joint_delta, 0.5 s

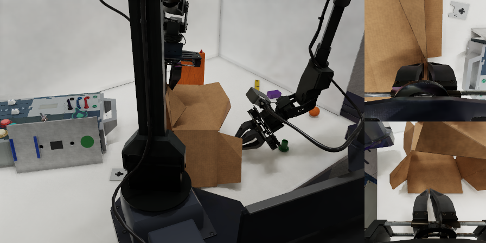R joints 45 23 62 -32 -50 4, 176 12 50, 19 79 -58, 97 -24 -2, 0. L joints -28 2 22 7 68 -18, 309 157 184, 1 12 -99, 25 96 12, 3. Camera -395 415 586, 76 -33 -56, -39 -92 0

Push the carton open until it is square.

R566572449574479477500 L505505503501491498497
